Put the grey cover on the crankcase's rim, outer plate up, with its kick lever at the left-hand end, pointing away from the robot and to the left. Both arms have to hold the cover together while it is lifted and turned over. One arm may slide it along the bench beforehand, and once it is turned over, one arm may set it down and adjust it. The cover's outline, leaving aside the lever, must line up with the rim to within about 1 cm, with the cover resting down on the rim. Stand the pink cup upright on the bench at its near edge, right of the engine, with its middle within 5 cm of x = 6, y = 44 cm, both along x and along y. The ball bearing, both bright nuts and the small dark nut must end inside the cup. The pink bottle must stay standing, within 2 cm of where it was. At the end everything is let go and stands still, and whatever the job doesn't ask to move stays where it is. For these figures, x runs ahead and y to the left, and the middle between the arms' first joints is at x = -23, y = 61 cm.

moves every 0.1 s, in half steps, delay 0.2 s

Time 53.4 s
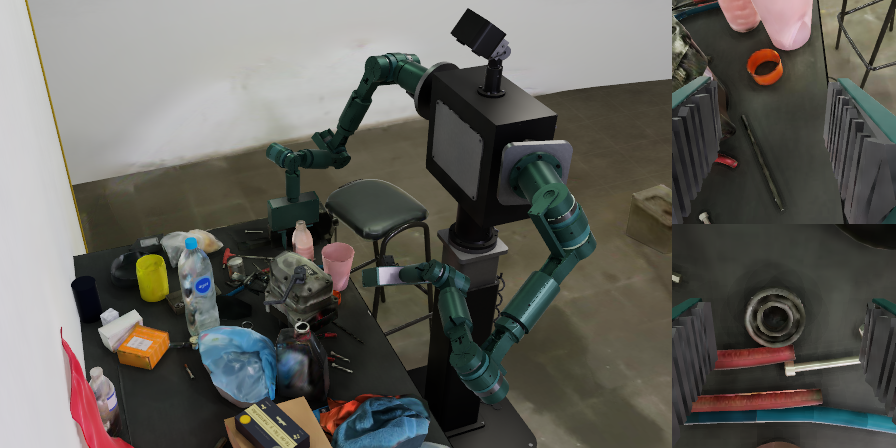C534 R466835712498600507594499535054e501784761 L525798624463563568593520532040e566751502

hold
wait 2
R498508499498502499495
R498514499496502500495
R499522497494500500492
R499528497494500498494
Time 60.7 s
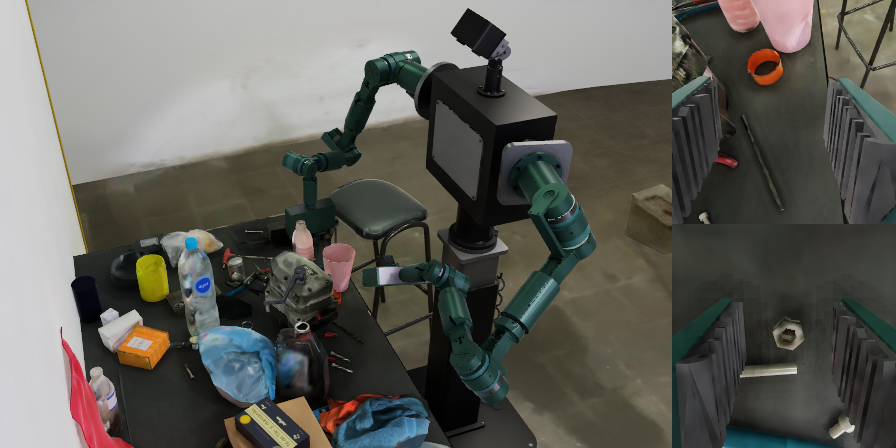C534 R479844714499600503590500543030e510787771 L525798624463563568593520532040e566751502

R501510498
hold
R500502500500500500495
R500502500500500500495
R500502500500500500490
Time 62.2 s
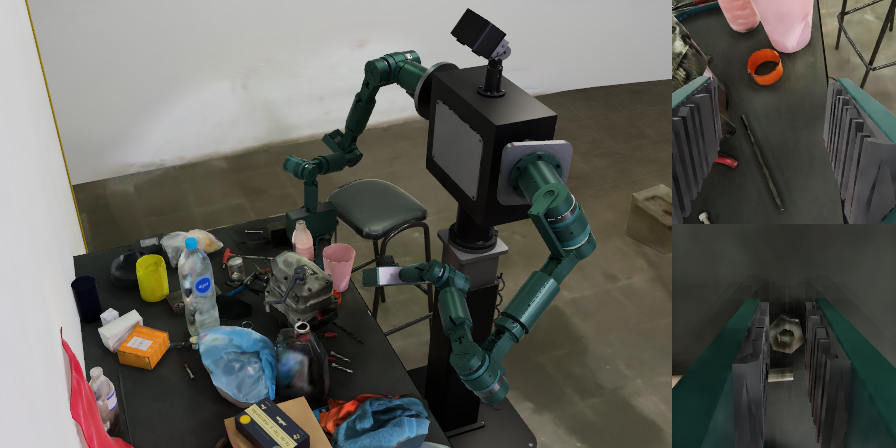C534 R480846713499600504590499543014e511787770 L525798624463563568593520532040e566751502

R506436502500502500500
R520408486500508500500
R535386475502512501500
R547390443502518501500
R557398416502522501500
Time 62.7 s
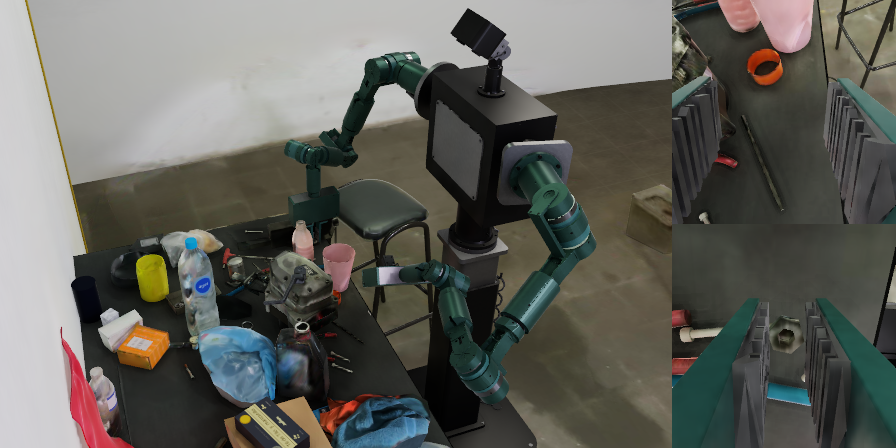C534 R483829713500600505592498539014e507786764 L525798624463563568593520532040e566751502

R556434389501520503500
R553466375502518501500
R544506386500512500500e525484409
R533538406500508500500e531492445
R520564446
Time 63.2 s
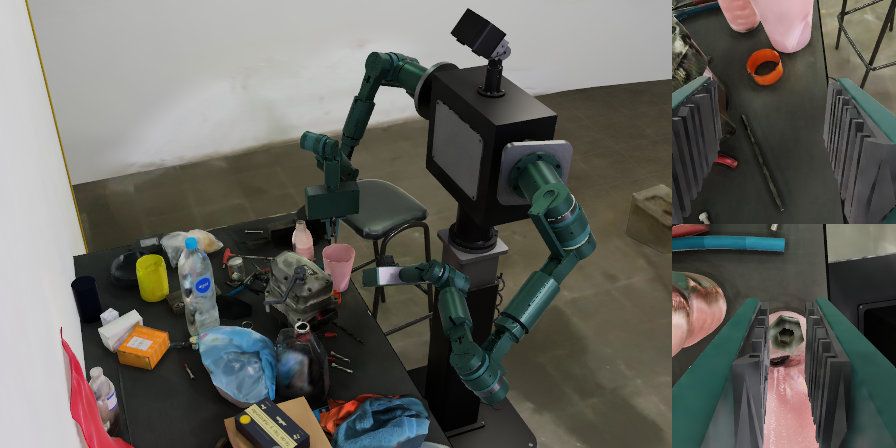C534 R497811687499600507598499521014e508783733 L525798624463563568593520532040e566751502

R512580473
R505574491
R502560501
R501538503
R502520501
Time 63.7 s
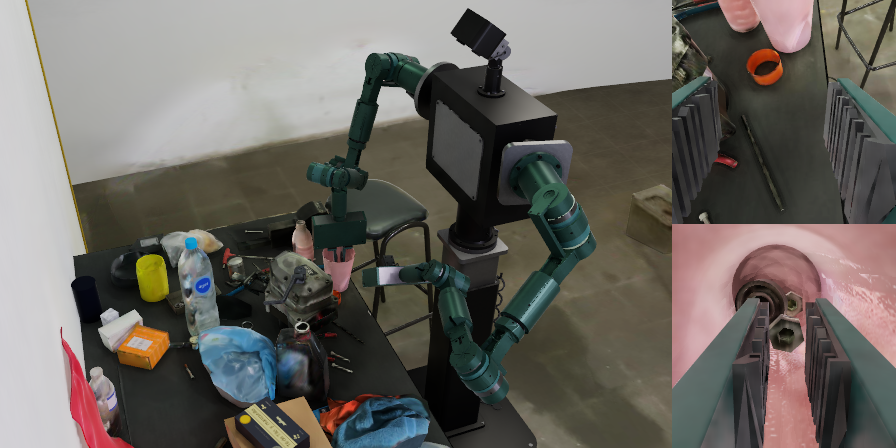C534 R501828676500600507598499518014e515785730 L525798624463563568593520532040e566751502

R500508500500500500514
R500502500500500500510
hold
hold
hold
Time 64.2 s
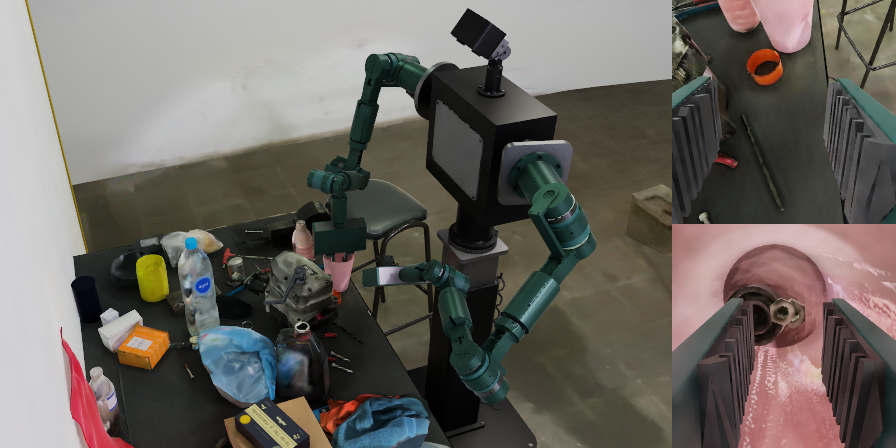C534 R501832676500600507598499517024e516786732 L525798624463563568593520532040e566751502

hold
R500488500
R500478500
R498456499
R498436499
R494420493499502502500
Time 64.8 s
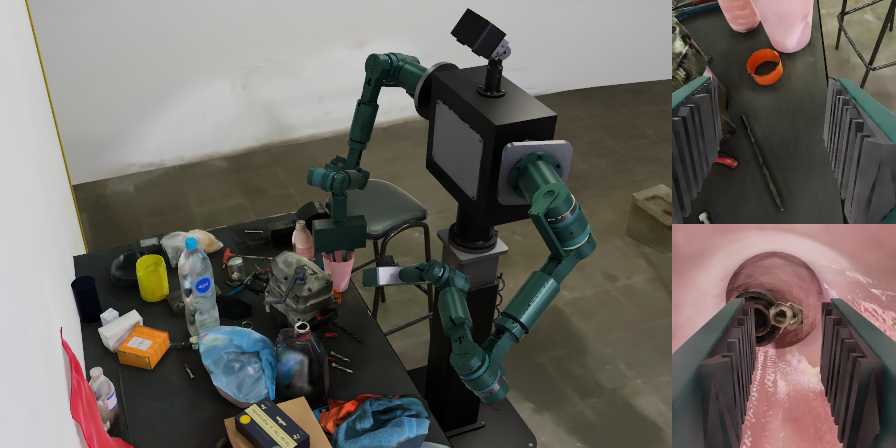C534 R501829677500600508598499518024e515785730 L525798624463563568593520532040e566751502

R488410491497504501500
R468416482490516503500
R451426471485528507500
R436450466479538511500
R425472461474546514500
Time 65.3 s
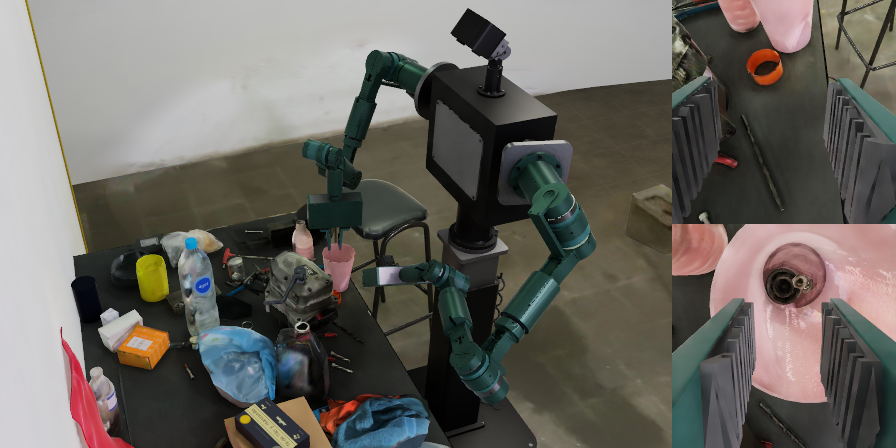C534 R497808674498600503600502509024e510779722 L525798624463563568593520532040e566751502

R424500463474546512500e538512489
R427522467477542511500e557520489
R445542475483532506500
R458554482490520505500
R478548492496508500500
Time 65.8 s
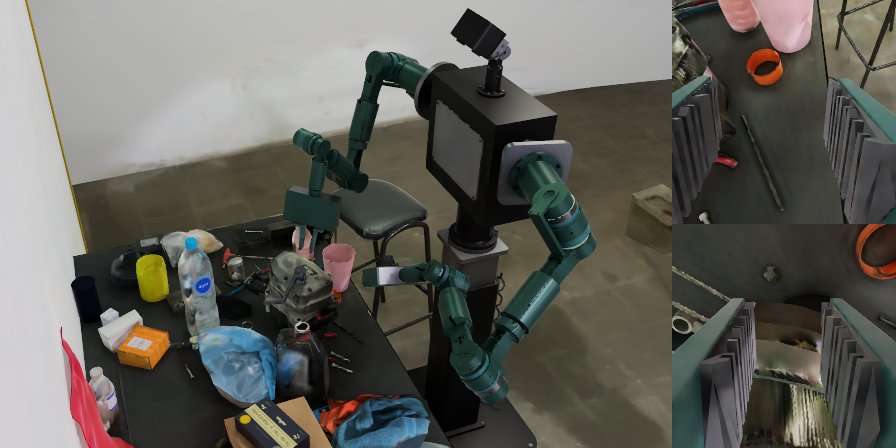C534 R477806664484597484594510468024e515780718 L525798624463563568593520532040e566751502

R493536497e534508495
R496520499e533504487
R500506500
hold
hold
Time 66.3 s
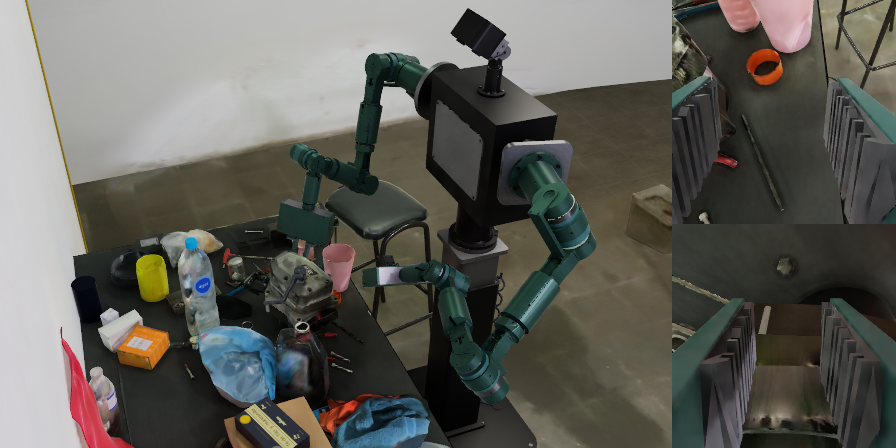C534 R472815662482597482592510462024e522783719 L525798624463563568593520532040e566751502

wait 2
R503508497
R506516496
R508520495
R509524493
R509526493
R508520495e524504498
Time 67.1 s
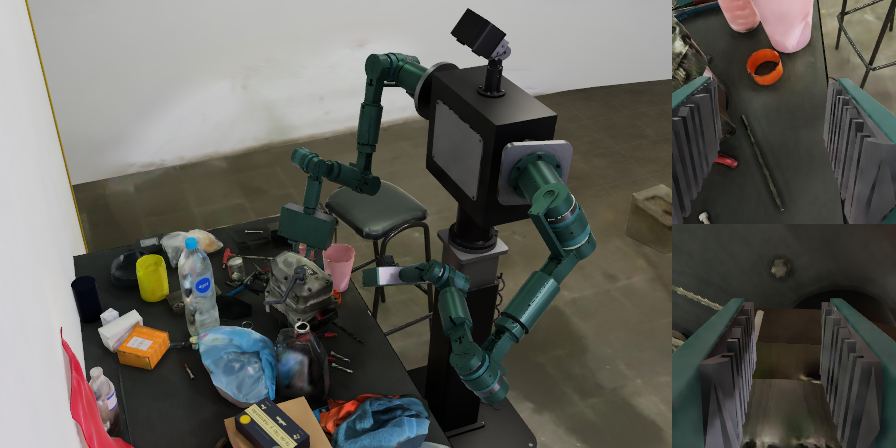C534 R473818661482597482592510462024e524783719 L525798624463563568593520532040e566751502

R507520494e523502496
R505524493
R504526495
R504522495
R501522496
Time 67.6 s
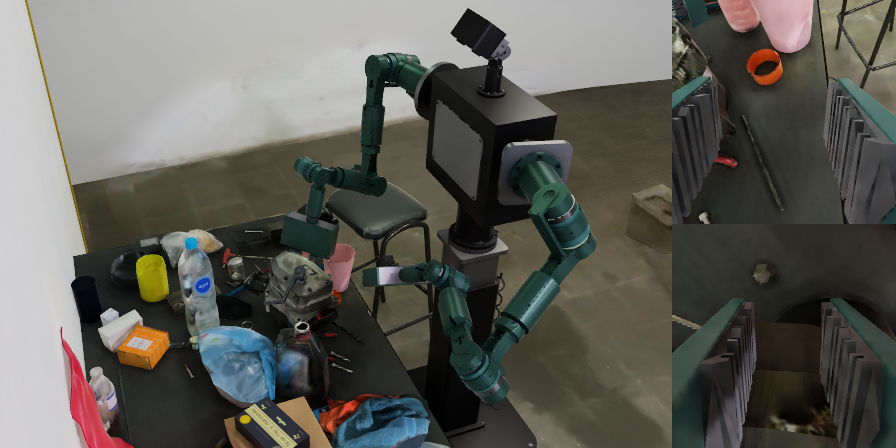C534 R475825659482597482592510462024e528784720 L525798624463563568593520532040e566751502

R500526496
R501528496
R501520498
R498520499
R499524497
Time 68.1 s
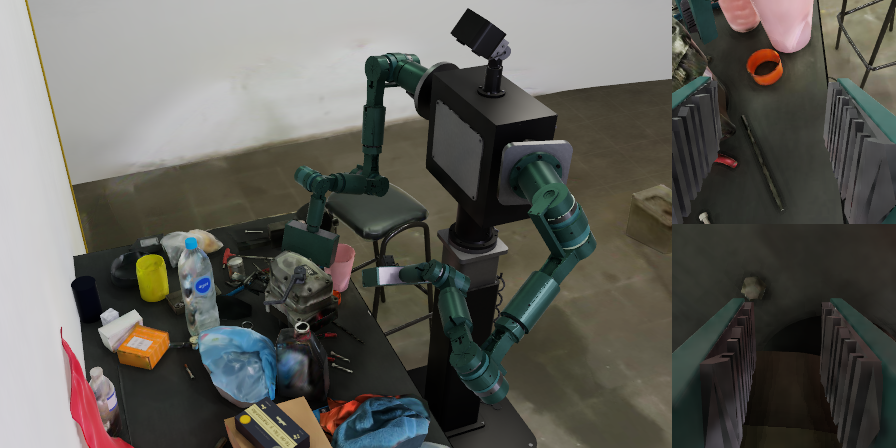C534 R475831659482597482592510461024e530785721 L525798624463563568593520532040e566751502

R499524497e515502501
R498514499e513500499
R498512499
R496516499
R494516498
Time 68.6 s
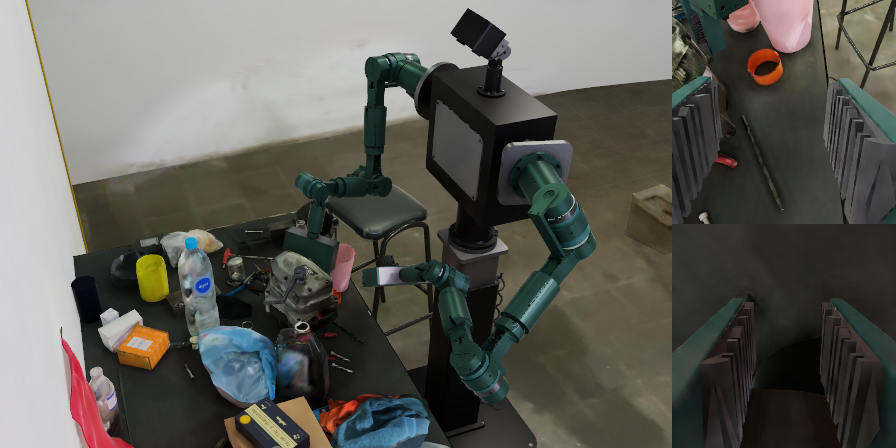C534 R475837659483597482592510461024e532786721 L525798624463563568593520532040e566751502

R496512499
R494510498
R492508499
R491508501
R492508499
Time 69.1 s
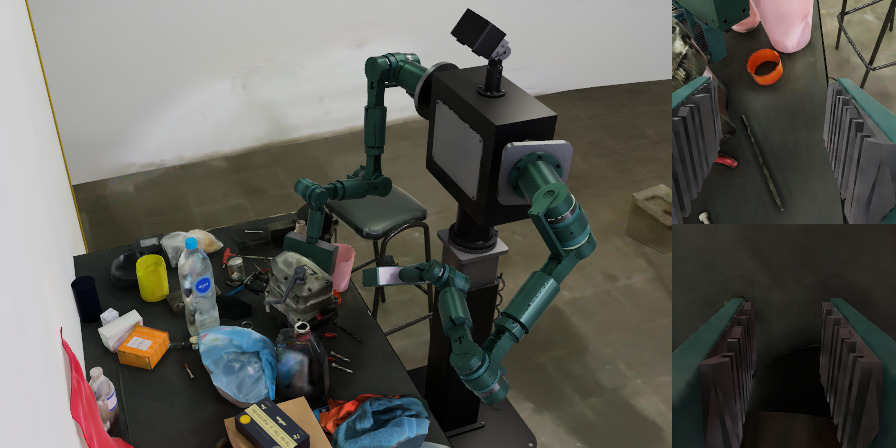C534 R474840658483597482592509462024e532786722 L525798624463563568593520532040e566751502

R494504500
R494502500
R494502500
R494502500
R494502500
